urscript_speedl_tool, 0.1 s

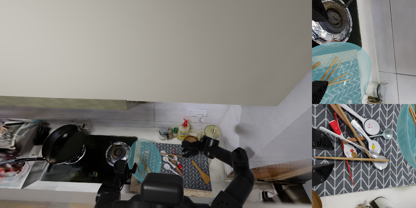R 255 1291 563, -40 91 12, 8 -10 99, 26. L -185 1208 462, 14 57 81, 98 3 -19, 105. Camera 1390, 1 76 65, 100 -2 0

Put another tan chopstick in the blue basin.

speedl(in_tool([-0.031, 0.007, -0.002, -0.01, -0.06, 0.13]), a=5) # right
rq_move(190) # right
speedl(in_tool([0.000, 0.000, 0.000, 0.00, 0.00, 0.00]), a=5) # left
rq_move(0) # left
